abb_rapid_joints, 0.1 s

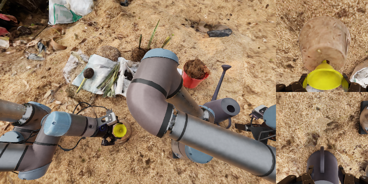R joints -21 -134 134 -85 -79 -109, 106 -668 221, 20 -1 -98, 4 100 0, 52. L joints -9 -96 138 -166 -86 -5, 75 -59 173, -2 -56 -83, 100 -4 0, 69. Camera 46 -163 788, 38 2 -93, 2 -100 -1
T_ROB_R: MoveAbsJ [-21.5,-134.3,133.6,-85.1,-79.5,-108.9], vmax, fine, tool0;
T_ROB_R: g_MoveTo 51.8;
T_ROB_L: MoveAbsJ [-8.7,-95.6,137.8,-165.6,-86.0,-4.8], vmax, fine, tool0;
T_ROB_L: g_MoveTo 68.5;

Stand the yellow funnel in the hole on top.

T_ROB_R: g_MoveTo 51.4;
T_ROB_L: MoveAbsJ [-8.6,-95.1,138.1,-166.4,-86.0,-4.7], vmax, fine, tool0;
T_ROB_L: g_MoveTo 27.9;
